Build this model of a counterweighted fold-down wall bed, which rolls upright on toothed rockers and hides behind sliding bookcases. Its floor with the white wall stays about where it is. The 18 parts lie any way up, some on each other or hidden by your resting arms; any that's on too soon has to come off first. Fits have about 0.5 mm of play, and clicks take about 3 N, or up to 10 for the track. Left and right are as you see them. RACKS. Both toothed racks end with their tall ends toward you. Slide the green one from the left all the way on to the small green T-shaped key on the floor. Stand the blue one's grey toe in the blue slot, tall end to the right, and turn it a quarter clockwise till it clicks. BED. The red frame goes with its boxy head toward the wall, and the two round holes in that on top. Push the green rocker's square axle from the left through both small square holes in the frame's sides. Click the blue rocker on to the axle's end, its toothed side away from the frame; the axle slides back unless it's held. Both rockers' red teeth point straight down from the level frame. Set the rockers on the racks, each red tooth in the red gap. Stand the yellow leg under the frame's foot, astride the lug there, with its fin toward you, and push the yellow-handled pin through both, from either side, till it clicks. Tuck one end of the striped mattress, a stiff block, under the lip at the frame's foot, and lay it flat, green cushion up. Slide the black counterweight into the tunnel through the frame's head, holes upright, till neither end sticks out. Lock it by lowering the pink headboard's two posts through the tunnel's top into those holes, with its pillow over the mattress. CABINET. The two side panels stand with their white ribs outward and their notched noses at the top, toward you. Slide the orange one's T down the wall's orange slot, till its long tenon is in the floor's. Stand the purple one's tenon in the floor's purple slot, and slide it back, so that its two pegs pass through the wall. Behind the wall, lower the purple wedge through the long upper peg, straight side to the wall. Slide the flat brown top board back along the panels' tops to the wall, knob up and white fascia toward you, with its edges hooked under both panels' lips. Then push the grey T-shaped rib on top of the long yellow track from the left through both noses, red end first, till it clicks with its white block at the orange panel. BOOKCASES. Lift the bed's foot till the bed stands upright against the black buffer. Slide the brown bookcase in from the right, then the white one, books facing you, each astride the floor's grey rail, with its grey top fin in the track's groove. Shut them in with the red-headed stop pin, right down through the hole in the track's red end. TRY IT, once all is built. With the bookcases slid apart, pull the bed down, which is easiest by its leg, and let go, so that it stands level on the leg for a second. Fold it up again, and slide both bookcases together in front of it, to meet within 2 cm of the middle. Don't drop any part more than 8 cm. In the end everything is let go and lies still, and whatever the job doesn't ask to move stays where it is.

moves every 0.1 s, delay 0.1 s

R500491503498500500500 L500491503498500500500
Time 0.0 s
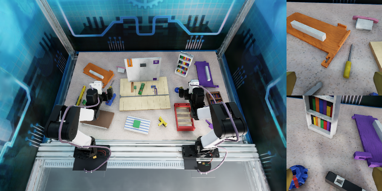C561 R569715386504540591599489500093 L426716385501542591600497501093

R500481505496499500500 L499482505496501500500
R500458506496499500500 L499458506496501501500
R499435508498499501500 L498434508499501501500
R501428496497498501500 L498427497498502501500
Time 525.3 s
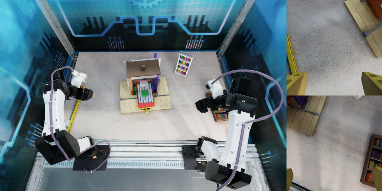C561 R572673340475582552591501542092 L412687358527584547593491463064

L472531446517493493500
L465537465517494498500
L454538485516497504500
L444544497515500509500
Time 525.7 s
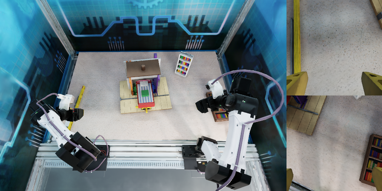C561 R572673340476582552591501542092 L400701337523579557597485482064

L434550498515499514500
L437548493514498516500
L443540491514499519500
L457528494512500517500
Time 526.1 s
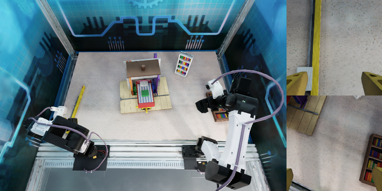C561 R572673340476582552591501542092 L385718331518577562598486489064

L469522496510500513500
L480511501508501511500
L485504504507501509500
L489500507507502507500
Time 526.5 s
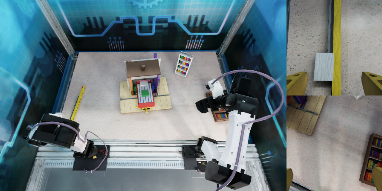C561 R572673340476582552591501542092 L378726328510575565599494491064

L491499507506502505500
L493500506506501504500
L493500506506501504500
L494500505505501503500
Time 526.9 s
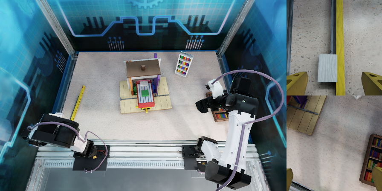C561 R572673340476582552591501542092 L376726328509574567599497490064

L496500503503500502500
L497499502
hold
hold
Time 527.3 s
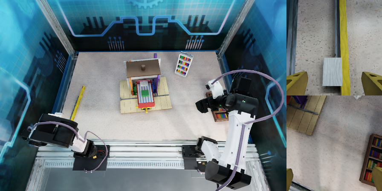C561 R572673340476582552591501542092 L375725329507572569599500489064

hold
hold
L501507504501500500500
L501512509503500500500
L500512509
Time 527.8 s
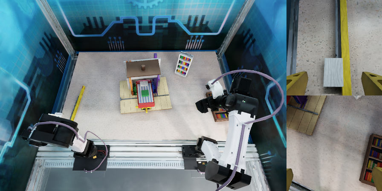C561 R572673340476582552591501542092 L375726330507571570599500490064

L499510511
L497507512
L499507512
L499508510
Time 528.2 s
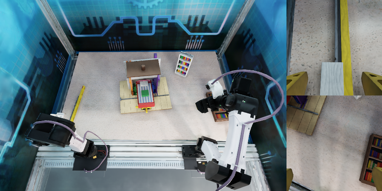C561 R572673340476582552591501542092 L375730332507570571599501490064

L499505508
L500505507
L501505507500500500500
L503507508499501499500
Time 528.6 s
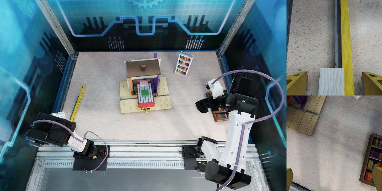C561 R572673340476582552591501542092 L376732334507570571599500490064

L503506507
L501504505
L500502502
L500502501
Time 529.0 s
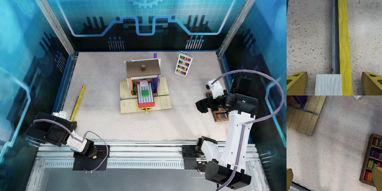C561 R572673340476582552591501542092 L376733335508570571599500489064

L500502501
L500502501
L501502501
hold
